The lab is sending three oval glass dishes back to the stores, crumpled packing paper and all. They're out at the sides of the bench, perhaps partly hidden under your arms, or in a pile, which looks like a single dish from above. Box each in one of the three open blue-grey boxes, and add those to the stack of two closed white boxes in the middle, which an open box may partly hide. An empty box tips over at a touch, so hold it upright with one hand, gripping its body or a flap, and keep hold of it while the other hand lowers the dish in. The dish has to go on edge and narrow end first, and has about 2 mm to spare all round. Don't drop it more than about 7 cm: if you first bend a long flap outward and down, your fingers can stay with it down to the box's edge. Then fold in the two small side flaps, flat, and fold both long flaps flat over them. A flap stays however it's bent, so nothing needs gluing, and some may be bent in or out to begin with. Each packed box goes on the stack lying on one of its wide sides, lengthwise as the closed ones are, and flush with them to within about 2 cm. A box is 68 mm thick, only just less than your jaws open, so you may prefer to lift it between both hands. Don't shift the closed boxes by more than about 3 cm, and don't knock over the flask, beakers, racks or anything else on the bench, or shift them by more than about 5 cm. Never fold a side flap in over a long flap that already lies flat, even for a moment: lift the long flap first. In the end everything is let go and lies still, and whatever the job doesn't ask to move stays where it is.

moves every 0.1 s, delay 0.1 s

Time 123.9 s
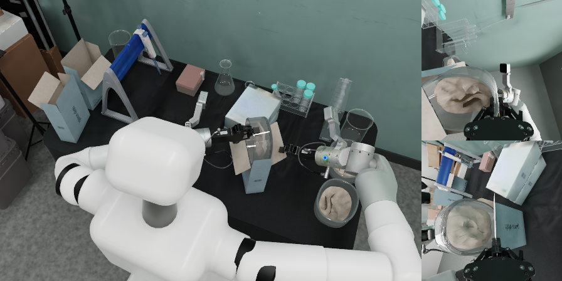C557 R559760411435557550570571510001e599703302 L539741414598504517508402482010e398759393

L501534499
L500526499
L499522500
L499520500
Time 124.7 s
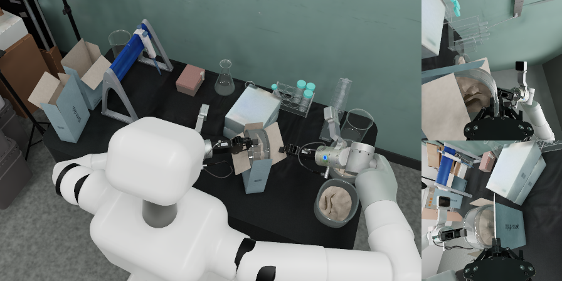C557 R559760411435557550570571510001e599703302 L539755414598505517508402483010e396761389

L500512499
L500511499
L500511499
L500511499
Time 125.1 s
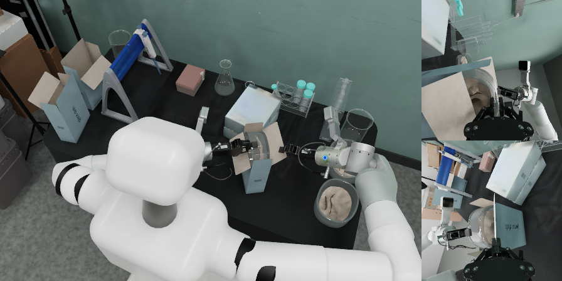C557 R559760411435557550570571510001e599703302 L539758414598505517508402483010e396761389

L500508499
L500504498
L500503498
L500503498
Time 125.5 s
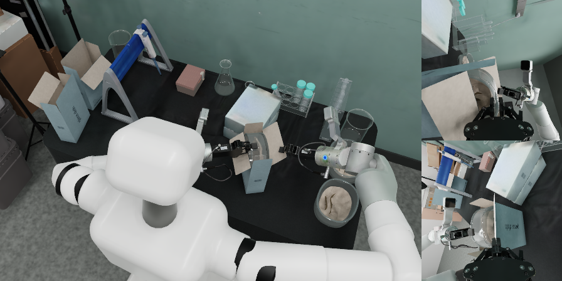C557 R559760411435557550570571510001e599703302 L539760414598506517509402483010e396762388

L500502498
L500502498
L500502499
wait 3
L500500500500500500514
L500500500500500500507
hold
hold
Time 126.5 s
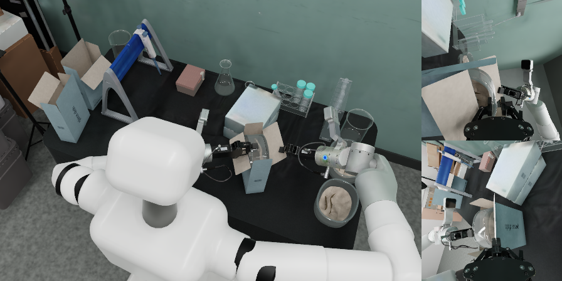C557 R559760411435557550570571510001e599703302 L539760414598506517509402483018e396761388

hold
hold
L489501498
L477501496
L473499496501500500483
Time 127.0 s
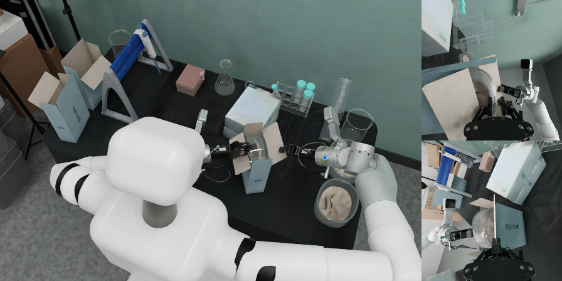C557 R558760411434557549569571510001e599703302 L533760412598505516508402483013e391759388

L474497496502501501483
L483492496506504505492
L490490496511506508500
L495483497514507508500
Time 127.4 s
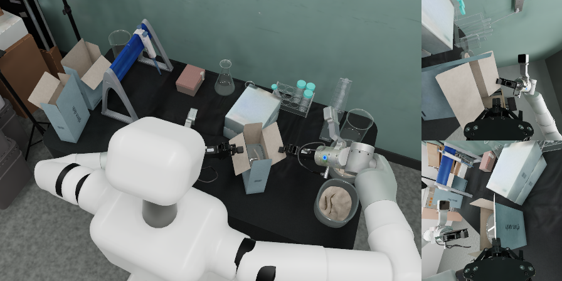C557 R559760411434557549570571510001e599703302 L528756410599509512512404475000e385754389

L497484497515508509500
L498487498515508509500
L498490499515508509500
L498495499515508509500
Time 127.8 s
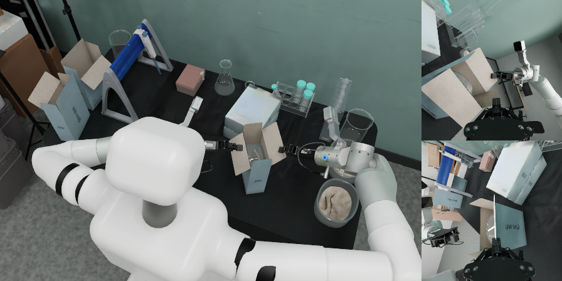C557 R559760411434557549570571510001e599703302 L527751408598520502519413454000e385748395

L498498500515508509500
L498501500515508509500
L499502500515507509500
L499503501514507509500
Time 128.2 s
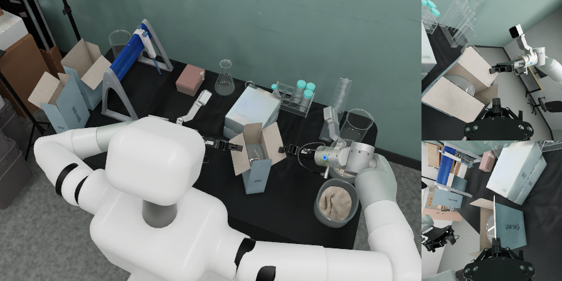C557 R559760411434557549570571510001e599703302 L526751406594534495522430432000e388743402

L499503500514508509500
L499503500515508509500
L499502500515508509500
L499501500514508509500e511486516
